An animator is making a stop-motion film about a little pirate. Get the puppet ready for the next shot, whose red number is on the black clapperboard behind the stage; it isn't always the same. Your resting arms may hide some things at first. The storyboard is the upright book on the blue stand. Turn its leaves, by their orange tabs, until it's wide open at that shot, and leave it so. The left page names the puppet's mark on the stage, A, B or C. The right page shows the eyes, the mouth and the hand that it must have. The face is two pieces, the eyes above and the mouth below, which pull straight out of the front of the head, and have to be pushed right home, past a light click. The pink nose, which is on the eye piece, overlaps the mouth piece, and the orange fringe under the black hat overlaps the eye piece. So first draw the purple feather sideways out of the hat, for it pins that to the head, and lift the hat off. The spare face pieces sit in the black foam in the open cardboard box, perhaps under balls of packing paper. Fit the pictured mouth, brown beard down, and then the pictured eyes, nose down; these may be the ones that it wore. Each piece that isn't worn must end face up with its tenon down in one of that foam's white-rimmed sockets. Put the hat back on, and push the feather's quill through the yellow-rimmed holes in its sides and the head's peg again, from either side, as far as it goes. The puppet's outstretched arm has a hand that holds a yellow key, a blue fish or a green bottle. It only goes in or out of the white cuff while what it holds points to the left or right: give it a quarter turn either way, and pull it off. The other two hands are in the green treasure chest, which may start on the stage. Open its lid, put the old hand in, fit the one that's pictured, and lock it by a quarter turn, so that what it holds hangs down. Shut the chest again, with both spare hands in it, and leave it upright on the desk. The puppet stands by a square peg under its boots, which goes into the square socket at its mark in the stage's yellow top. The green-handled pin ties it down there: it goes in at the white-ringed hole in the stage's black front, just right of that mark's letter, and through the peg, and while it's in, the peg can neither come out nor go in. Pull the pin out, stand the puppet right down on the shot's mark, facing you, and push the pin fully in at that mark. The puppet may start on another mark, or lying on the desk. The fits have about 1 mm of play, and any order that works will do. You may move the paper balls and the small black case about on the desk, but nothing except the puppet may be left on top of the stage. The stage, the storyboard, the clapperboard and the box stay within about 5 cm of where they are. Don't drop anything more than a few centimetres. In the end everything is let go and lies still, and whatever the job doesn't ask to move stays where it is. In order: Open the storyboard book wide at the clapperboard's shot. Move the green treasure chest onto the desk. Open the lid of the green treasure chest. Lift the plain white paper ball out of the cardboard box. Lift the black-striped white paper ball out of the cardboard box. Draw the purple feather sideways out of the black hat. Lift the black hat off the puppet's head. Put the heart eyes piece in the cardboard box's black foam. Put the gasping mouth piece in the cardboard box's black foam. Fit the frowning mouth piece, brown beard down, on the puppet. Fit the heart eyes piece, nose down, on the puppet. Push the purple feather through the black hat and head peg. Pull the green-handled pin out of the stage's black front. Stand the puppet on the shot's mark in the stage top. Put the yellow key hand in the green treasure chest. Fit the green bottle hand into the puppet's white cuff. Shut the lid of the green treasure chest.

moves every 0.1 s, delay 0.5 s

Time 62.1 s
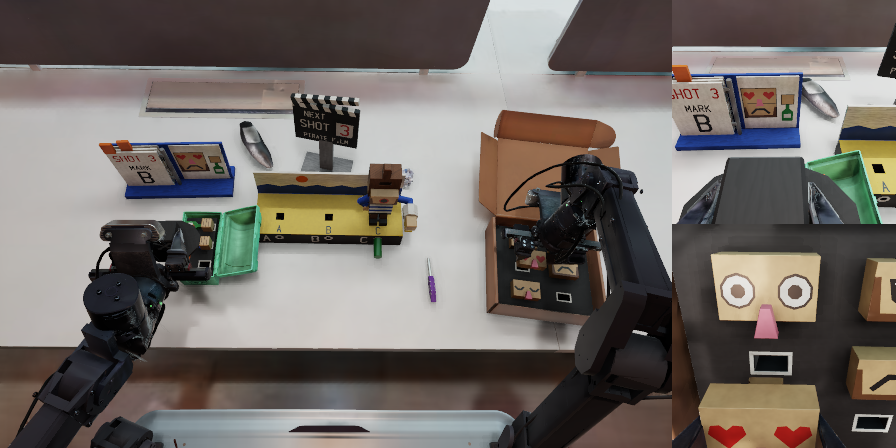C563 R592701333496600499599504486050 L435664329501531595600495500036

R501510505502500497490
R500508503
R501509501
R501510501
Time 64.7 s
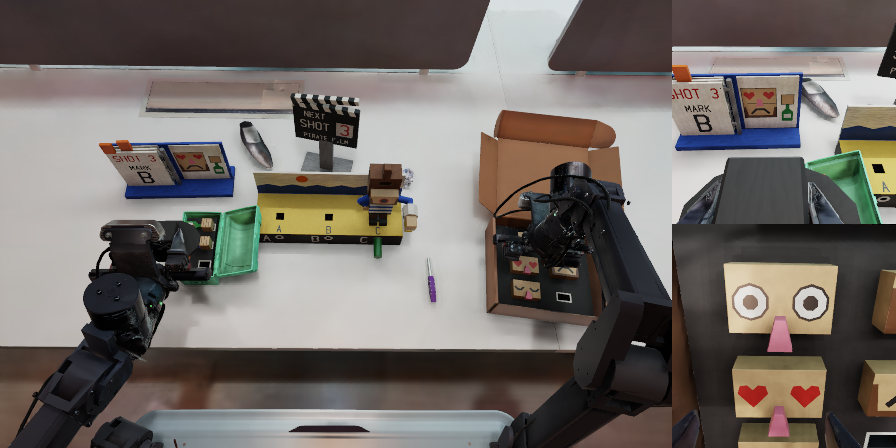C563 R590703334500600506599501487062 L435664329501531595600495500036

R452478513535500498500
R452476512535501498500
R452475512535501499500
R452473511536501499500
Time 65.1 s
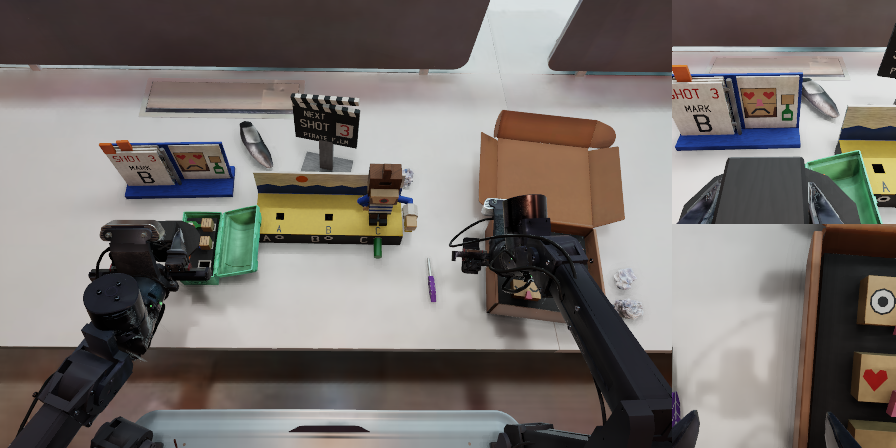C563 R571698333501592540600502493062 L435664329501531595600495500036

R452473510536501499500
R464473510531503500500
R475472511526504502500
R479476509521502502500
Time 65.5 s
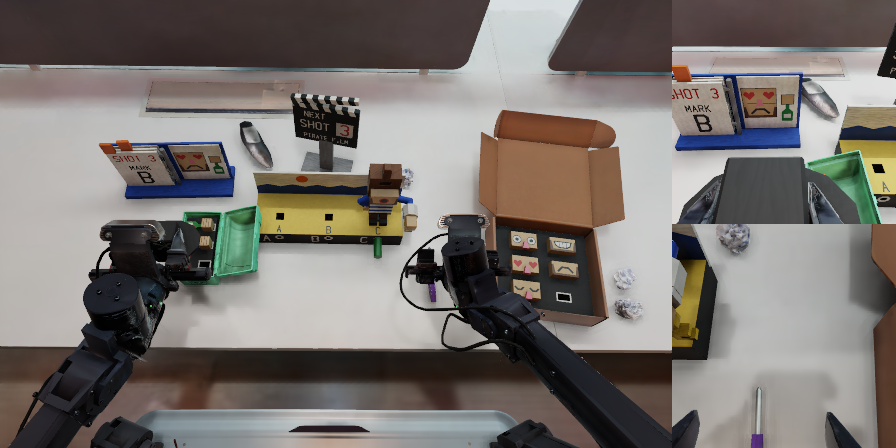C563 R549692335501565576600499499062 L435664329501531595600495500036

R475481506518499501500
R481487516513499500500
R488491527509500499500
R494492521506500500500
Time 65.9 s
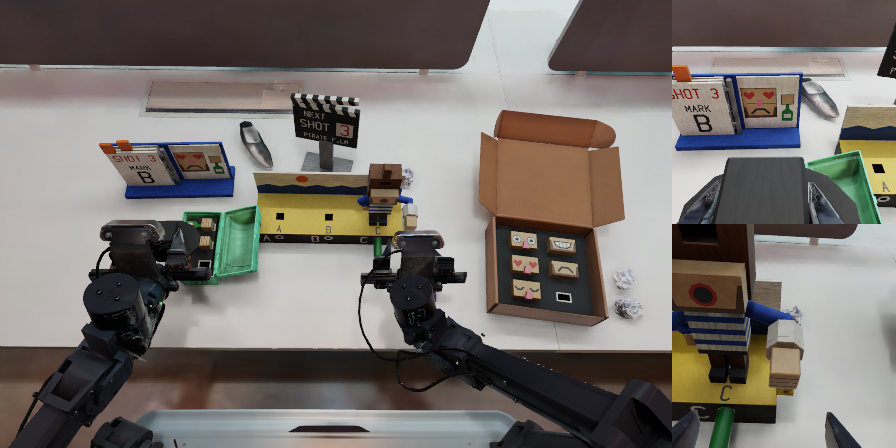C563 R531686338501531595600498500062 L435664329501531595600495500036

R497494509504499500500
R498494502
R499495502
R499496502
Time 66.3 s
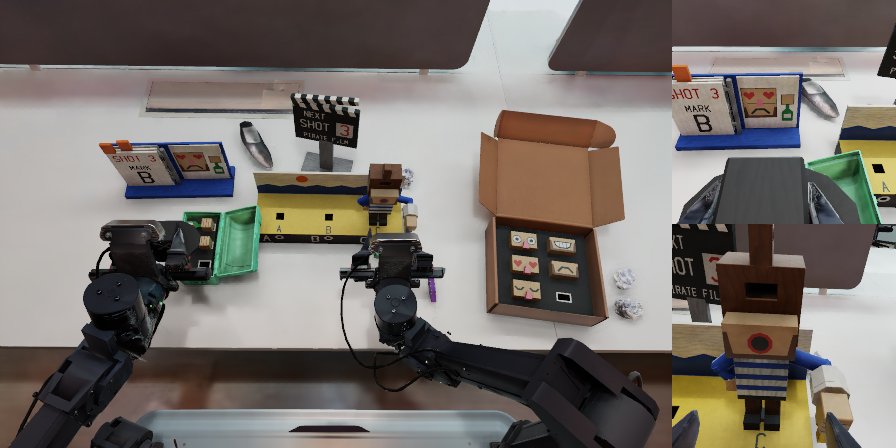C563 R523683342500514599600497500062 L435664329501531595600495500036

R499496502
R499497501
R500498501
hold
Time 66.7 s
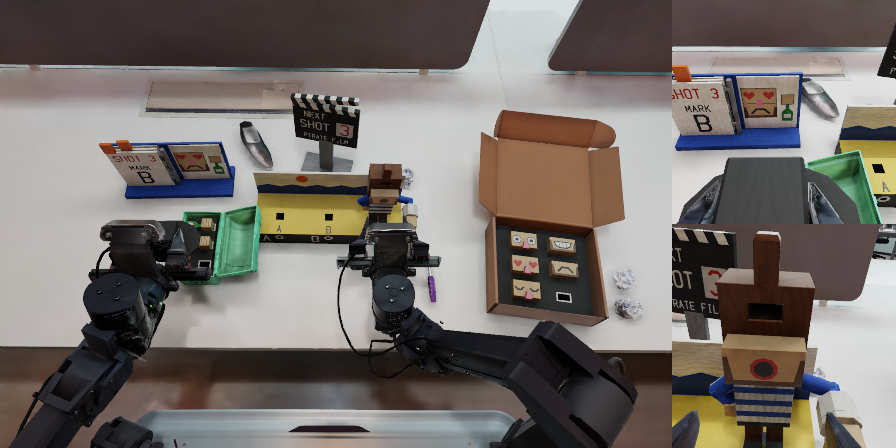C563 R522682346501511599600497500062 L435664329501531595600495500036

hold
hold
hold
R499500507
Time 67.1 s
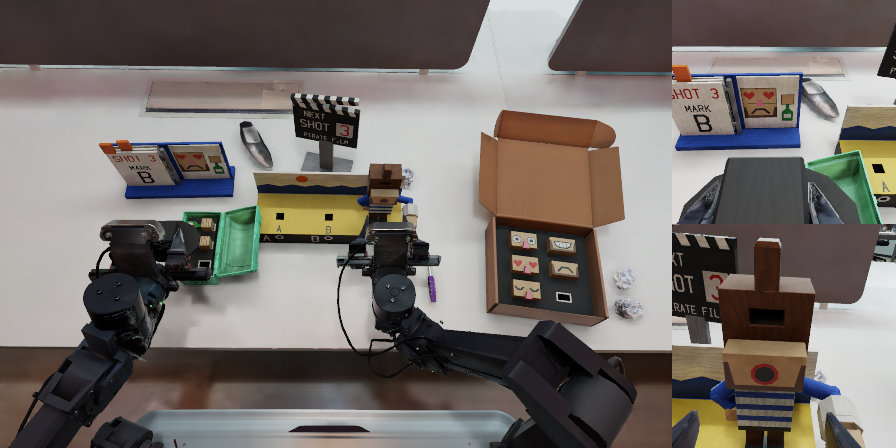C563 R522681346500510600600497500062 L435664329501531595600495500036

R498500514499499501500
R498501517499499502500
R499503518
R500503517499501502500
R501502517
R501501510
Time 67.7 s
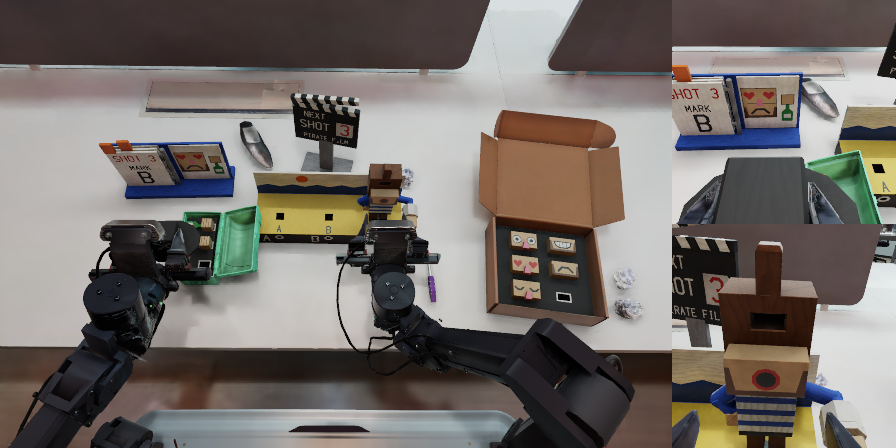C563 R522681348500509600600497500062 L435664329501531595600495500036

R500502504
R500502500499500501460
R500502500499500501460
R500502500499500501460
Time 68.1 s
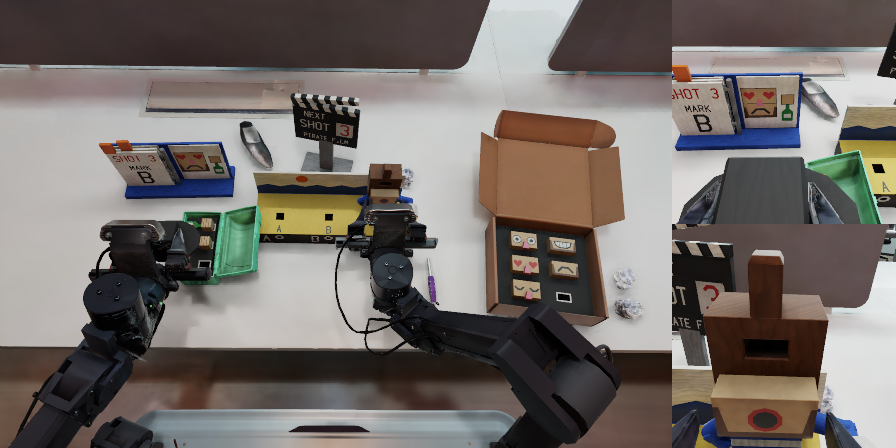C563 R522681354500510600600499500062 L435664329501531595600495500036

R500502499499500500460
R500502499500500500460
R500502500
hold
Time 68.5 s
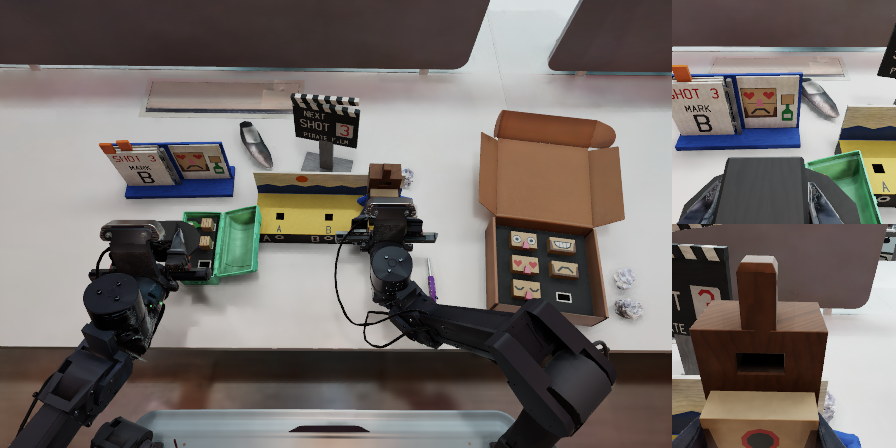C563 R522681357501510600600500499050 L435664329501531595600495500036

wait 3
R501501491
R502500483500501500490
R501503477498501499490
R500505476497501498490
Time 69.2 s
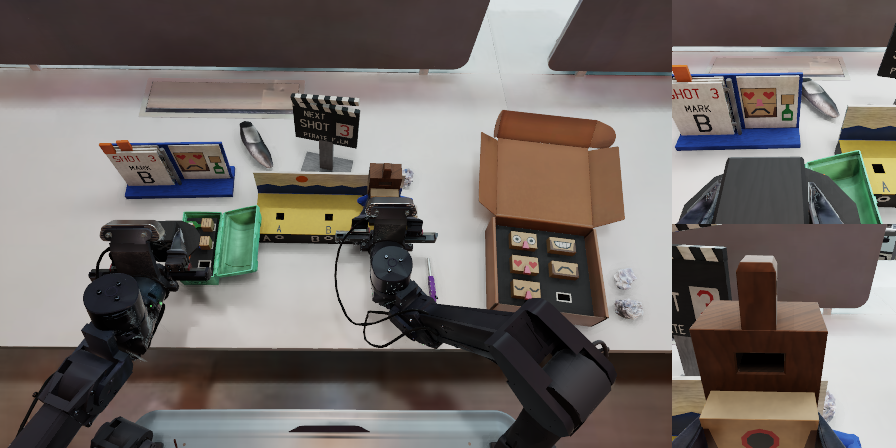C563 R522681357501510600600501499050 L435664329501531595600495500036

R510501474493501499490
R520495473490501500490
R528490480488502502490
R530496487485501502490
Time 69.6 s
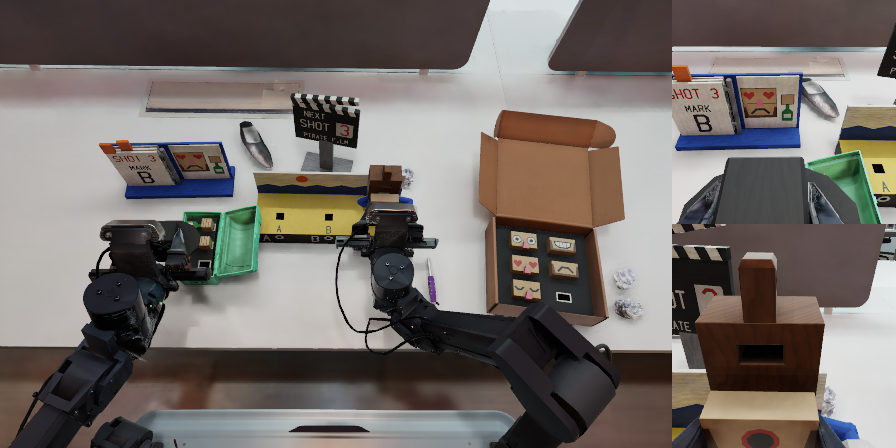C563 R522681353500509600600501500050 L435664329501531595600495500036

R532499490483502501490
R532495491484502502490
R542495488479502503490
R553498484472502503490
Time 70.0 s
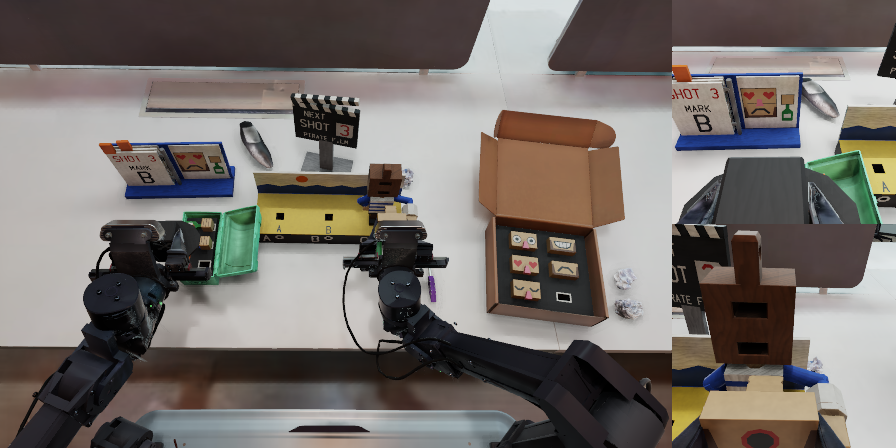C563 R526680343500519598600500500050 L435664329501531595600495500036

R559503479468501502490
R558507476467500502490
R557510475466499503490
R557510476467498503490
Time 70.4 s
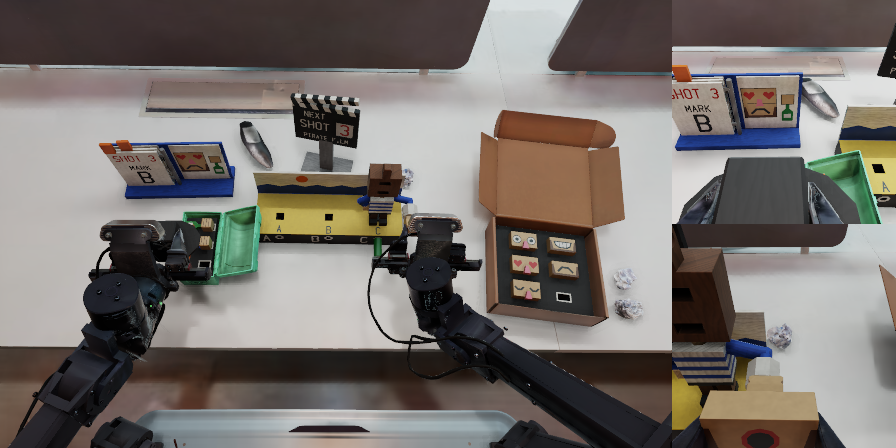C563 R539679339501539592600503498050 L435664329501531595600495500036

R556512475467497503490
R555512475468497503490
R555514475468497503490
R555515475468497503490
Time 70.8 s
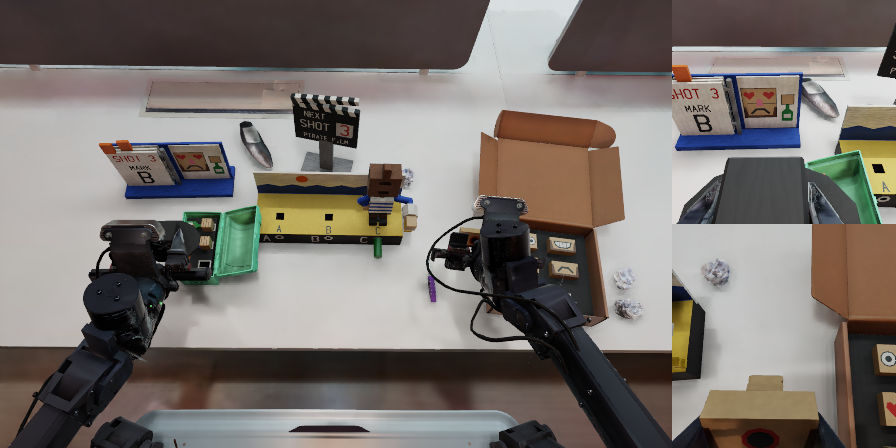C563 R559678334503568574599505491050 L435664329501531595600495500036

R552518475469497504490
R550520476471497504490
R535525483480497501490
R522529490489497499490
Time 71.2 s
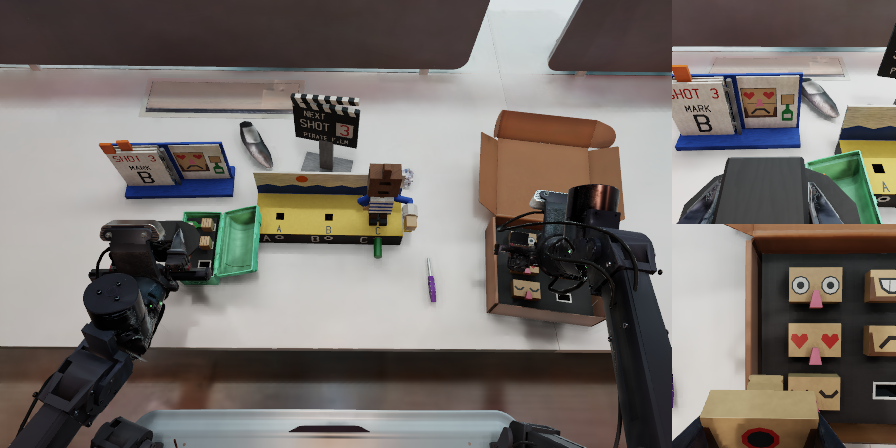C563 R583682327500592539599506486050 L435664329501531595600495500036

R507524494495497500490
R502521495497498501490
R500510496
R501503498
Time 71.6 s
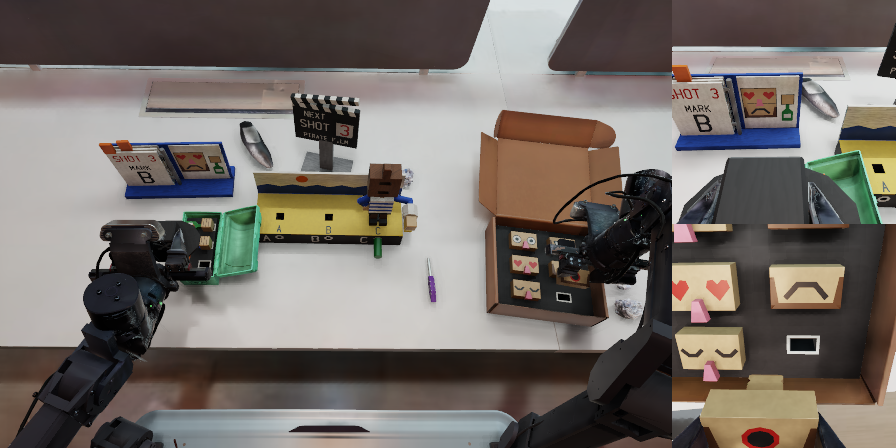C563 R606691320495600498599505483050 L435664329501531595600495500036

R501499498
R501499497
R501499497
R500499497
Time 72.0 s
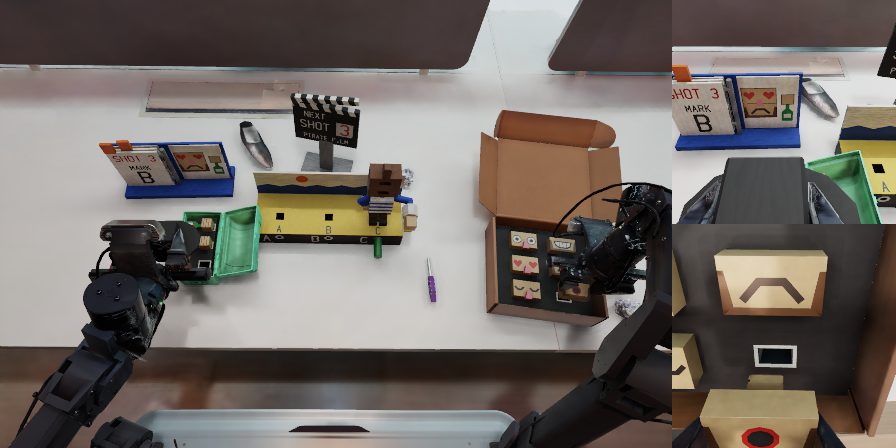C563 R609700318494599490599504485050 L435664329501531595600495500036

R500499497
R500499498
hold
hold
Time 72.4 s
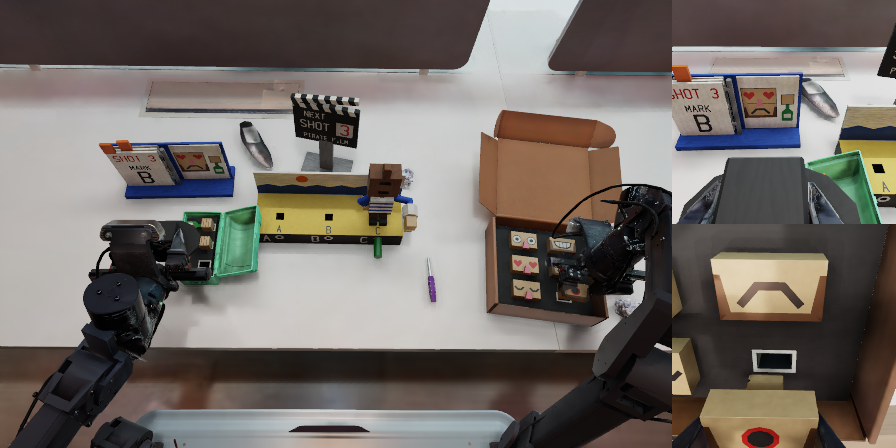C563 R609701318494599490599504485050 L435664329501531595600495500036

hold
R502503503502500498490
R504506507503500496490
R503507507503500497490
